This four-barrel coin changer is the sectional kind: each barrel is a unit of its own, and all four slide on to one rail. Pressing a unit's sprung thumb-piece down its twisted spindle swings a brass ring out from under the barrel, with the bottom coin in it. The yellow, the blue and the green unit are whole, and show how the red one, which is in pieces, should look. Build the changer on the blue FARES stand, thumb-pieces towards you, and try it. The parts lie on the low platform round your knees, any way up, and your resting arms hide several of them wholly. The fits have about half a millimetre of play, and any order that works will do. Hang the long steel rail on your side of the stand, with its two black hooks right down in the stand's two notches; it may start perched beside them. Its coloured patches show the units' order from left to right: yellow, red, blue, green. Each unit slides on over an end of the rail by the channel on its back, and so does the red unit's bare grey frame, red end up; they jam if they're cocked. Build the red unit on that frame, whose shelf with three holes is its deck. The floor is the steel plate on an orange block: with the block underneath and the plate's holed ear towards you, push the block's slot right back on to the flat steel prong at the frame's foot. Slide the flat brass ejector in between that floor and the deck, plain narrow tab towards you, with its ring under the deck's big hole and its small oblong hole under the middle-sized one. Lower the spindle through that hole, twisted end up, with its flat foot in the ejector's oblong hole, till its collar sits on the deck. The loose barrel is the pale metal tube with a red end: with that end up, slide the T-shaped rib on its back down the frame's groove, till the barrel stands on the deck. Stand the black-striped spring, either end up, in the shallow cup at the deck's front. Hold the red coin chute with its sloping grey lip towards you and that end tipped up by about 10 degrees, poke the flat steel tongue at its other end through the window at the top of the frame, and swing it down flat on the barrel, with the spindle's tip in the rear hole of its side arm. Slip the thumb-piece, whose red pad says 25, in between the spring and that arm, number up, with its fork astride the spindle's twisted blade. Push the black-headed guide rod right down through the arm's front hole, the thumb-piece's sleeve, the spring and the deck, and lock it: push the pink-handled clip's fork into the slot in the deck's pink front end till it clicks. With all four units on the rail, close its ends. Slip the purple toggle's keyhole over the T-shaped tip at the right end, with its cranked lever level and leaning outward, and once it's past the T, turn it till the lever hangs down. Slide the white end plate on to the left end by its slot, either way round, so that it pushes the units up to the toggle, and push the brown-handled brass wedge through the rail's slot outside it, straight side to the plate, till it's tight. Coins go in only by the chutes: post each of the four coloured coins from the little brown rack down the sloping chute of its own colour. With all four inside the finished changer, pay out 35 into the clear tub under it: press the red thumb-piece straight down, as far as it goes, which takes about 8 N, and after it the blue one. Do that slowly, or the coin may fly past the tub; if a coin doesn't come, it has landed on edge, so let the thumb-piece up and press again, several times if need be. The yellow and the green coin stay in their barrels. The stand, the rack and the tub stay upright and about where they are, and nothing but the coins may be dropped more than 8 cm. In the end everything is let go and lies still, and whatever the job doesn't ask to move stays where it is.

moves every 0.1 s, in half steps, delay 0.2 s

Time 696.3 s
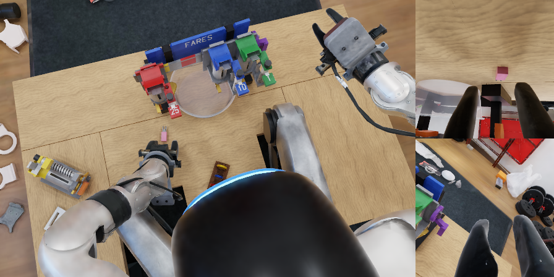C577 R549619331457528586568448551021e589578263 L475684290502581559400502501036e452615239

R503490508 L491494511505502504500
R503492508 L492494510
R504494506 L490494509
R504494506 L492494510
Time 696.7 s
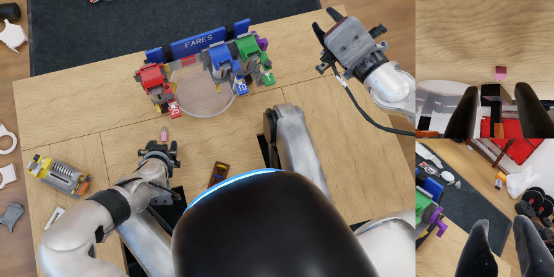C577 R548619331457528586568447551021e589578263 L474684290503581559400502501036e452615239

R504492506 L492494510
R504494506 L494494510
R504494506 L494494510
R502492505 L494494510
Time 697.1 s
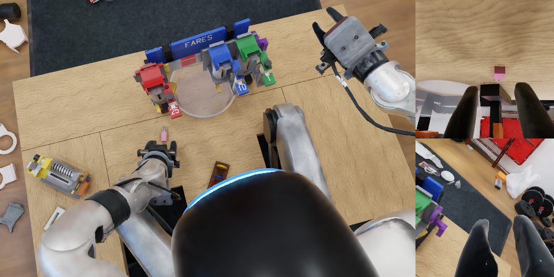C577 R549619331457528586568447551021e589578263 L474684290502581559400502501036e452615239

R504492506 L494494510
R503492508 L494494510
R501492507 L494496508
R502492505 L495498507
R504494506 L497498503
R504494506
